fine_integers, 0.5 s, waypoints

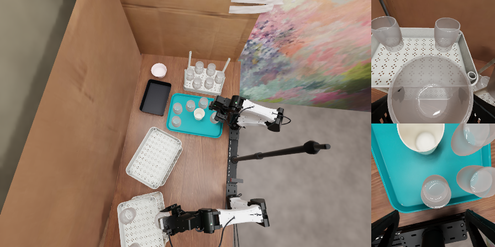R 136 -285 153, 20 -4 -98, -25 -97 -1, 82. L 391 341 349, 79 23 -56, 30 -95 3, 70. Camera 314 125 1310, 3 -27 -96, -99 -11 0
13609,-28504,15270,30811,-3902,3128,8164,39074,34089,34890,-26494,-4289,-14054,7048

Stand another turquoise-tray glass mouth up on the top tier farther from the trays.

13469,-28590,13842,30860,-4041,2634,8198,39417,35317,36887,-25756,-4277,-14505,5184
